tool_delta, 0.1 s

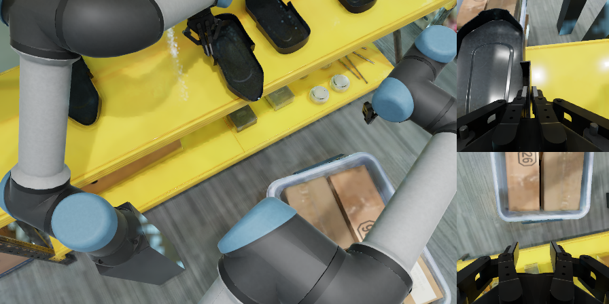R 394 819 442, 0 100 0, -95 0 -30, 42. L -63 896 720, 23 81 -53, -92 0 -40, 5. Camera 1004, 0 92 38, 100 0 0

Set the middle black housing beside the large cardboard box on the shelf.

R500500500500500500499 L430609452502502496495
